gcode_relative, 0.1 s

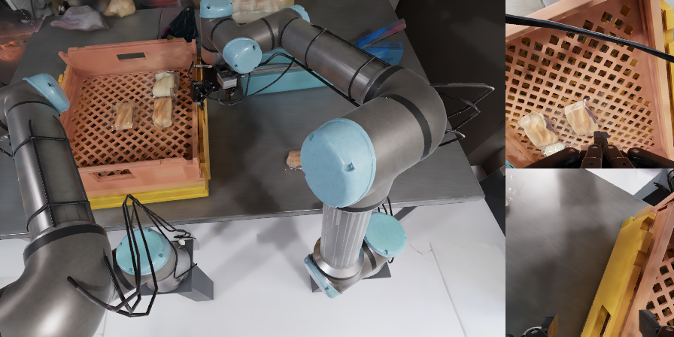R 440 119 236, -8 15 -99, -42 89 17, 87. L 353 532 348, 47 -15 -87, 30 95 0, 0. Camera -189 21 942, 48 -1 -88, -6 -100 -2

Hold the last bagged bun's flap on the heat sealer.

T1 G91 G1 X-6.7 Y-22.9 Z-14.4 A-0.1 B0.0 C6.9 S87.6
T2 G91 G1 X0.0 Y0.0 Z0.0 A0.0 B0.0 C0.0 S0.5
